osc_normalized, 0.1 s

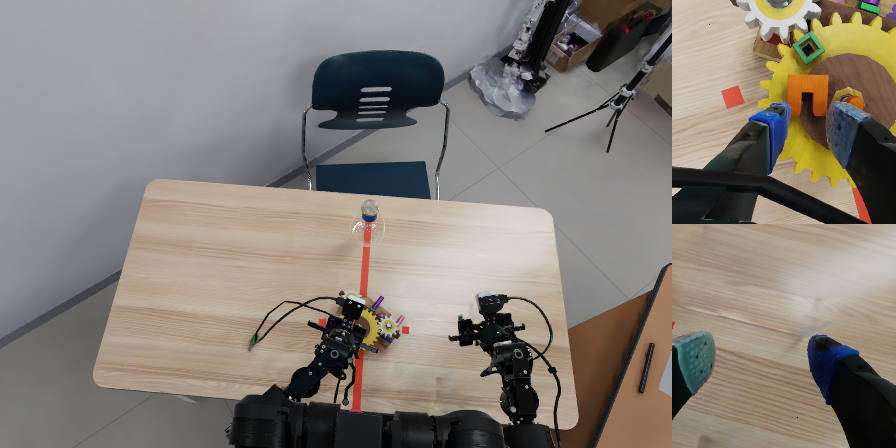R 299 -251 151, 62 16 -77, 24 -97 0, 50. L 264 35 106, 54 -13 -83, -29 -96 -4, 21. Camera -28 50 1249, 44 3 -90, 9 -100 1

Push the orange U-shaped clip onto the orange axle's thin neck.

[0.000, 0.000, 0.000, 0.000, 0.000, 0.000, -0.07, -0.005, -0.013, 0.000, 0.000, 0.000, 0.000, 1.00]
